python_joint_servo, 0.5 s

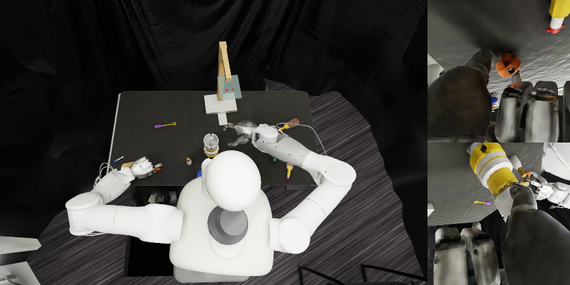R joints 90 -46 -22 99 -74 1 -5, 442 -6 173, -17 53 -83, -94 -34 -3, 75, tips -52 -59 203, -49 -145 202, -17 -80 100, 3 -81 93, 21 -87 83. L joints 1 -76 35 82 -140 -54 14, 285 374 18, 30 -26 -92, 69 -60 39, 31, tips -35 83 198, -35 124 199, -13 80 100, 8 81 93, 26 87 83. Camera 1 43 1275, 35 2 -94, 9 -100 1
right.servo_j([1.563, -0.797, -0.382, 1.722, -1.298, 0.026, -0.082])
right.gripper.move(0.075)
right.move_thumb(-0.052, -0.059, 0.203)
right.move_index(-0.049, -0.145, 0.202)
right.move_middle(-0.017, -0.080, 0.100)
right.move_ring(0.003, -0.081, 0.093)
right.move_little(0.021, -0.087, 0.083)
left.servo_j([0.020, -1.328, 0.614, 1.429, -2.436, -0.939, 0.249])
left.gripper.move(0.031)
left.move_thumb(-0.035, 0.083, 0.198)
left.move_index(-0.035, 0.124, 0.199)
left.move_middle(-0.013, 0.080, 0.100)
left.move_ring(0.008, 0.081, 0.093)
left.move_little(0.026, 0.087, 0.083)

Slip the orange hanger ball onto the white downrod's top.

right.gripper.move(0.077)
right.move_thumb(-0.051, -0.059, 0.203)
right.move_index(-0.048, -0.145, 0.202)
left.servo_j([0.027, -1.318, 0.614, 1.418, -2.436, -0.939, 0.265])
left.gripper.move(0.000)
left.move_thumb(-0.030, 0.093, 0.193)
left.move_index(-0.031, 0.113, 0.195)
